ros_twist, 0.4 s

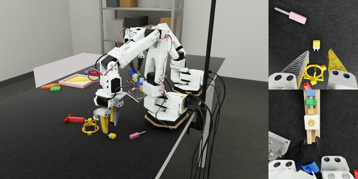R 232 -169 53, -18 6 -98, 79 61 -11, 8. L 88 267 37, 1 0 -100, 9 100 0, 27. Camera -224 738 340, 42 -84 -35, -89 -45 0

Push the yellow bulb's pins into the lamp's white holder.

right_twist: {linear: {x: 0.000, y: 0.000, z: 0.000}, angular: {x: 0.00, y: 0.00, z: 0.00}}
right_gripper: {position: 0.007}
left_twist: {linear: {x: -0.031, y: -0.001, z: -0.029}, angular: {x: 0.01, y: -0.01, z: 0.00}}
left_gripper: {position: 0.026}
